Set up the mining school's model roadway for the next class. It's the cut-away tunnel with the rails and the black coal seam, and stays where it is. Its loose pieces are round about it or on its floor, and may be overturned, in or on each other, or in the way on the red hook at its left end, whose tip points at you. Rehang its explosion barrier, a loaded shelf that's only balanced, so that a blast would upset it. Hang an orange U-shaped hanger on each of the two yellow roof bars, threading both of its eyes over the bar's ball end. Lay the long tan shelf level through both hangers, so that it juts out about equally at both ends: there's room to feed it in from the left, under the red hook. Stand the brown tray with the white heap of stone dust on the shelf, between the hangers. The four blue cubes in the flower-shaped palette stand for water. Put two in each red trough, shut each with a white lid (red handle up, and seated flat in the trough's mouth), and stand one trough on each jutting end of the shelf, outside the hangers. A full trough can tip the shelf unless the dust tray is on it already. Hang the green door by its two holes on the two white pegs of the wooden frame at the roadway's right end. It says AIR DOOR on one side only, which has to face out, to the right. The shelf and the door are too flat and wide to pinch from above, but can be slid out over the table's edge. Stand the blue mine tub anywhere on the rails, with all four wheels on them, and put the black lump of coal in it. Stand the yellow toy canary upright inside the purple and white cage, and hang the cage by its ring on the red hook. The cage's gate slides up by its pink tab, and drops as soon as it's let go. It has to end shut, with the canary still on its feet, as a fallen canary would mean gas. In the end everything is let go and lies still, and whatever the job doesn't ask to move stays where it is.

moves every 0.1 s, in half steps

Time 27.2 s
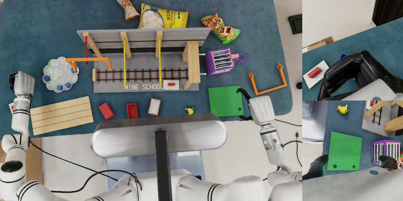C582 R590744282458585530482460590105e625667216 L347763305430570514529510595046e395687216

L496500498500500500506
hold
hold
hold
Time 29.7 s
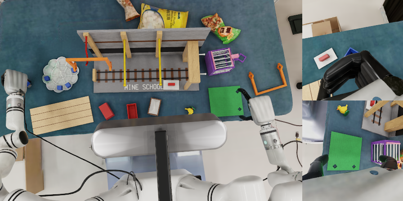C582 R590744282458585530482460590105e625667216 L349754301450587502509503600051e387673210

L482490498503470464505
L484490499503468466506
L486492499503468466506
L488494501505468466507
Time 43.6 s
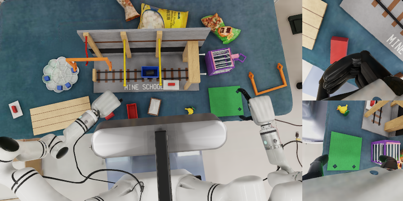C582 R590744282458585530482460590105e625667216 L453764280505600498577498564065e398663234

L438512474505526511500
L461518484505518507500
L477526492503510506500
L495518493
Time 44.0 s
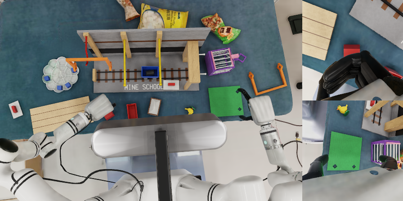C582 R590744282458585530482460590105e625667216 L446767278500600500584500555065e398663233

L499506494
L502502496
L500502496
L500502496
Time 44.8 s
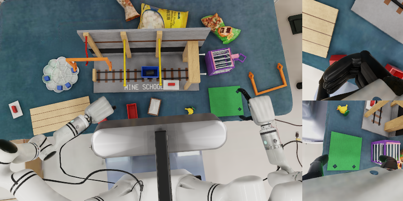C582 R590744282458585530482460590105e625667216 L446767273500600500584500554065e397664232

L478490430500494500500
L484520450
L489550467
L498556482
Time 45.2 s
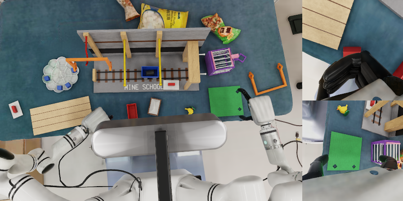C582 R590744282458585530482460590105e625667216 L442773264499600500583500556065e394668227

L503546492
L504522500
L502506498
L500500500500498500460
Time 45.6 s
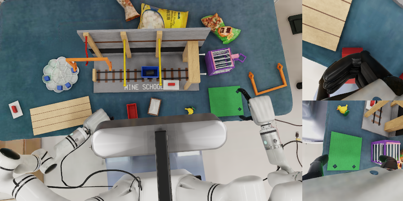C582 R590744282458585530482460590105e625667216 L443777264500600500583500556053e394673226

L500500500500498500460
L500500500500500500464
L500500500500500500464
L500500500500500500464
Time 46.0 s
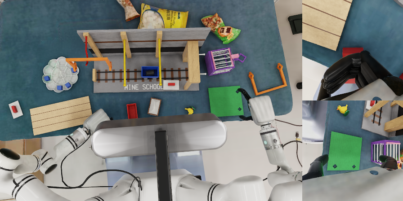C582 R590744282458585530482460590105e625667216 L443777263500600500582500557041e394672226

L500484500
L500466502
L496446504
L494434503
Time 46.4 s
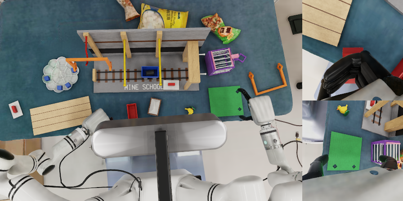C582 R590744282458585530482460590105e625667216 L444769263501600500582499557041e393667227

L494458503
L494488503
hold
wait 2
L508496501496498498490
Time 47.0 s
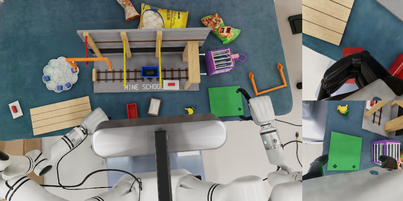C582 R590744282458585530482460590105e625667216 L443766263500600500582500557041e393662227

L516492501493494493490
L535482507483488484490
L549474513478484478490
L561468518474482476490
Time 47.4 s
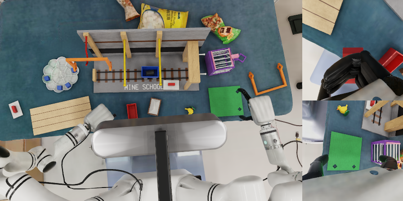C582 R590744282458585530482460590105e625667216 L451762264514598486576498565041e395659230

L565468514470480473490
L567466514470480471490
L567466514470480471490
L567466516470480473490
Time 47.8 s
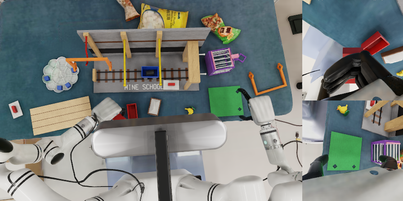C582 R590744282458585530482460590105e625667216 L465755267538587469564500577041e398656235

L569466514470480471490
L567466514470480471490
L569468512469480471490
L571468511469480471490
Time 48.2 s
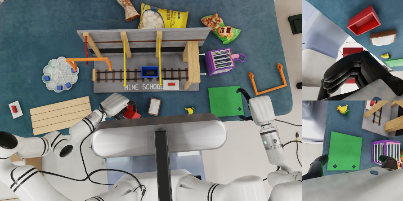C582 R590744282458585530482460590105e625667216 L479748270560568459552506585041e402655239

L571468511469480471490
L571468511469480471490
L571468511469480471490
R492494499502496504500 L574468509469480471490
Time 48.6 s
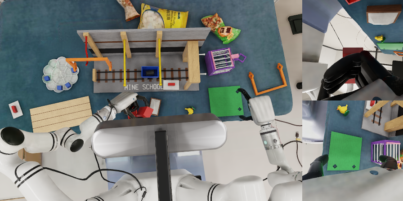C582 R590744282457585530482459590105e625667216 L493742272579543457540517590041e406657242

R482488498503492508500 L574468509469480471490
R464474499505484514500 L574468509469480469490
R448464497506478523500 L572468509469478469490
R436452496510472527495 L572468509467478471490
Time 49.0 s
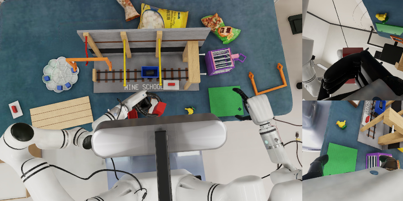C582 R582738282442577527478454586105e625668218 L507735275592515464530530590041e410661245

R428448495511470531495 L574466509467480469490
R426448495513468531500 L574466509469480469490
R426448495513468531500 L572468509469478471490
R424446495513468533500 L573466511469478469490
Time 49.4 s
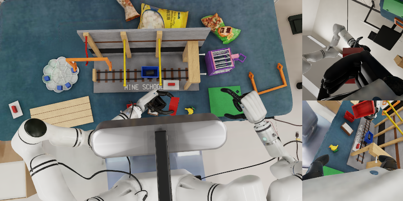C582 R567727281421559516472441576102e623672223 L521729277597488479525545586041e417667249

R424446495511468533500 L574466509467480469490
R432450496511472529494 L566470508470480473490
R440454499510476525494 L560472507474482476490
R456468498506482519500 L544480506482488482490
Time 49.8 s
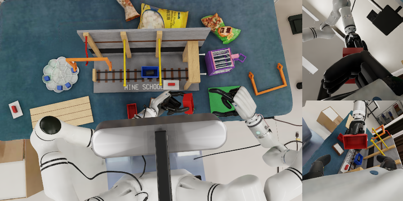C582 R554718280409541504472431567096e620678228 L534723279594468496523557578041e424673251

R470480499505488512500 L530488505487492487490
R486490499503494506500 L514494505495494493490
R494496499 L504498500e508496503
hold
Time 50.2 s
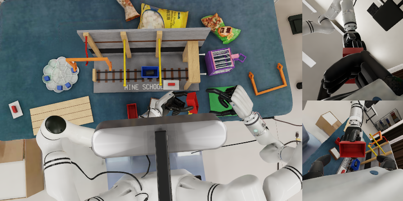C582 R552716280407537501472429565096e619679230 L537722279593463500523560577041e427675252

hold
hold
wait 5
R480504498498498500500
R464510497496498502500
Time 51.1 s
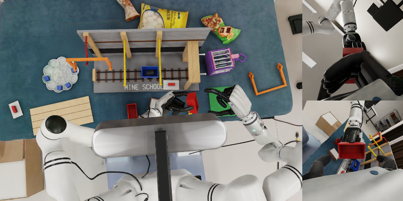C582 R549716280407537500472429564096e618680231 L536722279593463500523559577041e427674252

R470510497
R476510498
R478510500
R478510500
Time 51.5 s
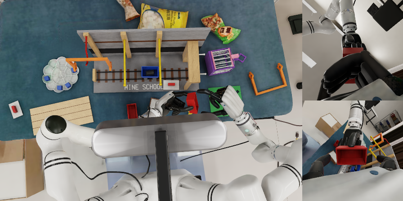C582 R544718279407536499472429565096e617682232 L536722279593463500523559577041e427674252

R482508500
R486506501
R488506501
R488506501
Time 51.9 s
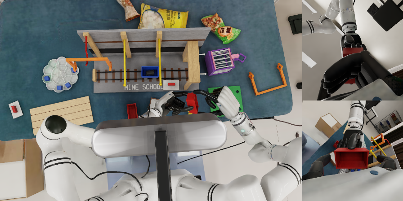C582 R541719279407536499472429565096e616684232 L536722279593463500523559577041e427674252

R488506503
R490506503
R494504501
hold
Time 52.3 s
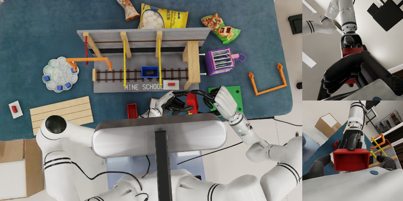C582 R539720279407536499472430565096e616685233 L536722279593463500523559577041e427674252

R500502502500500500460
R500502502500500500460
R502500502500502500460
R502498502500502500460 L502502496
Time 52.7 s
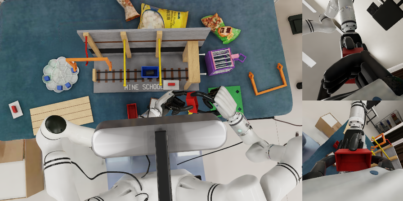C582 R539720279407537499471430565070e615685233 L536721280593463501523559577041e427674252

R502498502500500500460 L502502496
L502502496
L502502496
hold
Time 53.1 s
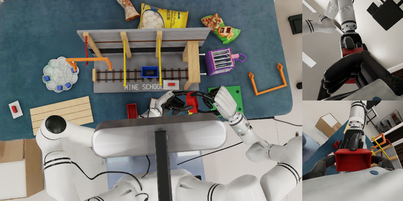C582 R539720279407537499471430565070e615685233 L536721280593463501523559577041e427674252

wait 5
L500502496498502500530
L500502496498502500530
L500502496498502500525
R496506496 L497498508500498500507
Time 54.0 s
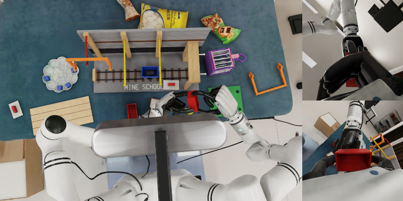C582 R539719280407536500472429565070e615684233 L537722278593464499524560576059e427674252

R496506496 L497498508
R496504496 L497498506
R498504496 L500498504
L486502505
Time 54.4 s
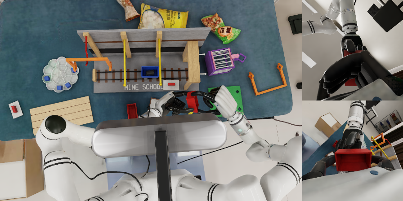C582 R539720279407536499472429565070e615685233 L536722279593464499524560577060e426674251

L469508505502498500500
L445520503
L432528498
L440526499
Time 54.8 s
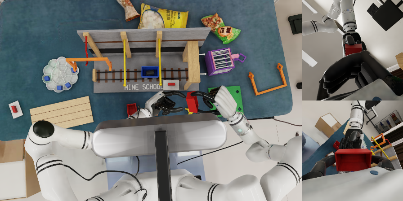C582 R539720279407536499472429565070e615685233 L526725280593463500523559577060e418676247

L456520500
L478510500
L492506499
hold
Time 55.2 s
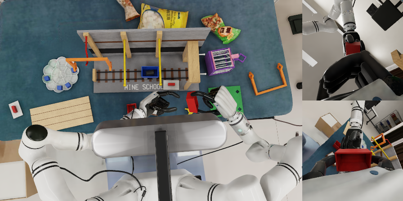C582 R539720279407536499472430565070e615685233 L522727280593464500523559577060e413677244

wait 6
L486504499504500504500
L472508497509500509500
R486506499502498496490 L438516498518500518500
R472512497505494492490 L412522496524500524500
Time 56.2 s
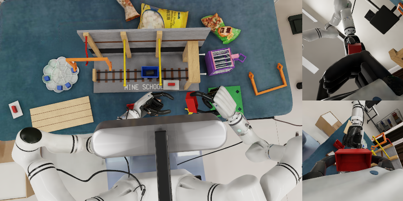C582 R538721279408539499470429564070e615685234 L514730278596472496519554582060e408675241

R440526493507484485490 L388528498527498531500
R419538491510480475490 L378528495531498535500
R399548487513474471490 L376528493533496537500
R389552484513472469490 L380524491533496537500
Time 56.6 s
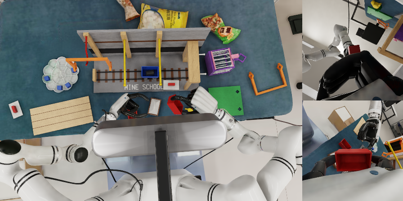C582 R521730277417556490448432552070e609685242 L490736276600498493507537592060e397669231

R385556481515472467490 L382522491531496537500
R385554479515470467490 L382520493531496539500
R385552485515470465490 L386518492529496539500
R386550492517472465490 L388516490529496539500
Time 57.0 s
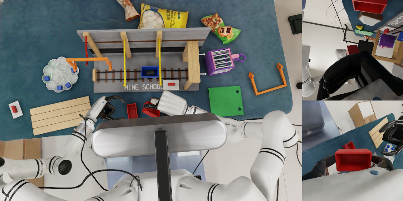C582 R501741274435574483426442534070e599685253 L470740274597524497499520598060e390665222

R386548500517472465490 L389514488529494539500
R385548506517472465490 L389514488529494539500
R387544510517474463490 L391512486529496539500
R387544508517474463490 L393512486529496539500
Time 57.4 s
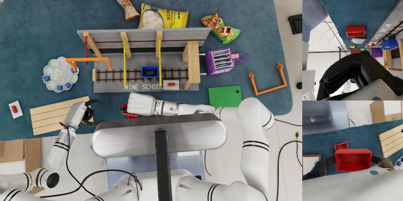C582 R475753275463592484407464509070e577680265 L445743271585553508494495600060e386663211

R391542508519476464490 L395510484528494541500
R397542507521478464490 L397508483526494541500
R417540502519484466490 L399506483527494539500
R438542502519486470490 L399506483526494541500
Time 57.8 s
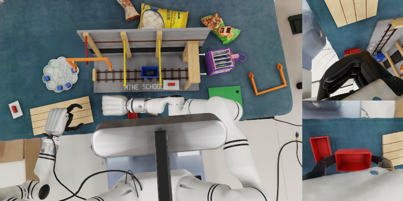C582 R457762277489599494401489492070e553676267 L424745267565572523495474596060e384665202

R460544500512490477490 L411504482523496536500
R476544498512490483490 L421500483521496532500
R490542497507494491490 L445500489516496524500
R496536498 L467500493509498515500
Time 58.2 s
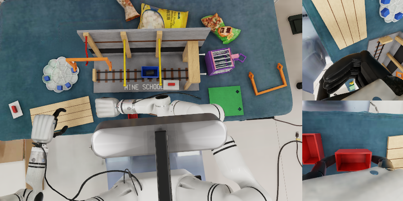C582 R452771277499600500401499487070e541678264 L409746264548581534499462592060e384669196

R498526498 L486498499505500507500
R498516496 L496498502
R498506498
hold
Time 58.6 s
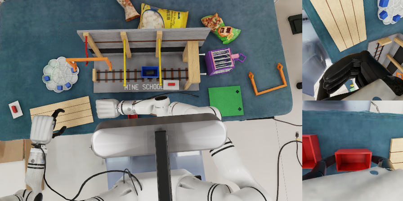C582 R452774277500600500401500487070e540681263 L408746264547581535500460592060e384670195

hold
hold
hold
R500500500500500500529
R500500500500500500529
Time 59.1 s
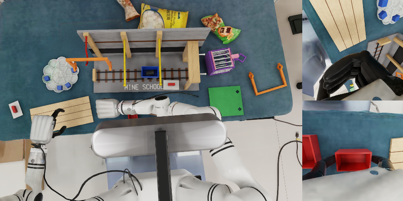C582 R452774277499600500401499487077e540681263 L408746264547581536500460592060e384670195

R500500500500500500524
R500500500500500500506
hold
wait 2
R500490500
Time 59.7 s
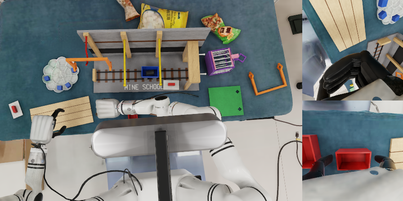C582 R452774276500600500401500487088e540680263 L408746264547581536500460592060e384670195

R500478500
R498458504
R498444504
R498452504
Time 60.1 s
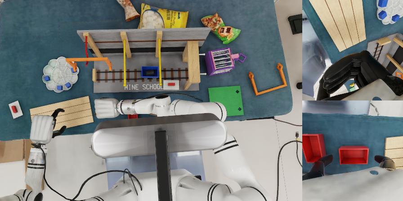C582 R452766276499600500401499487088e542674265 L408746264547581536500460592060e384670195

R498464504
R498482502
R498492504
hold
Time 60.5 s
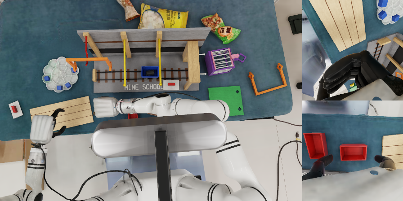C582 R452763277499600500401499487088e543671266 L408746264547581536500460592060e384670195

hold
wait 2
R514498503498502502500 L497506510498494502500
R528498505496504504500 L496512522496490502500
R559498511493510509500 L494526542490482501496
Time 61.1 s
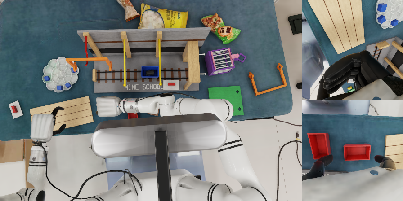C582 R457762277497600499401497488088e549672267 L407748267543583537495462592060e384670197

R581496515491514513500 L491534559486476505500
R605496520488522517500 L494536564484472503494
R615494517490526519500 L494534564484472503495
R621496513488530517500 L497532560484474503495
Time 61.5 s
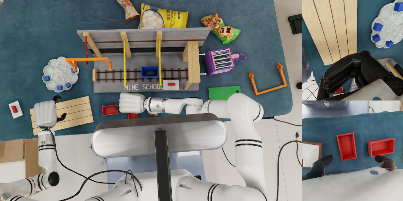C582 R478762280485599494401485503088e572675267 L403755280531589534478471593057e386673204

R620494511490530517500 L497528558484476501500
R622494507492532517500 L499526554484476501495
R624492503495532516500 L497524554484476501500
R622488501495534514500 L501520552484478501495
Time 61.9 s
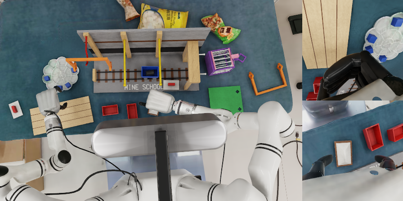C582 R503760281472596494407475526088e595678258 L401760291522593528462482591049e390676215

R623486499497536514500 L497518552484478501500
R621484497497536514500 L497516550484478501495
R621482497497538512500 L498514548484478501500
R621480499497538512500 L503510536488484499500
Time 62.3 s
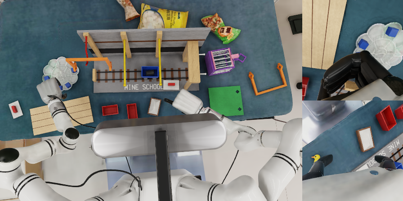C582 R527756281463593501419467549088e611677244 L398763300516597520448491585042e396677227

R621480499497540510500 L506506525492490499500
R608480502499536508500 L505504512496494500500
R596482503497532508500 L505500507
R570488502497524506500
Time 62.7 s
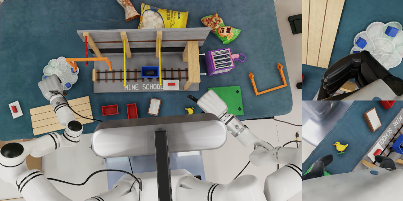C582 R548752282458590509435464567088e619674233 L399764302516597518445493583042e399677230

R546492500500516504500
R520496500500508502500
R508500499
hold
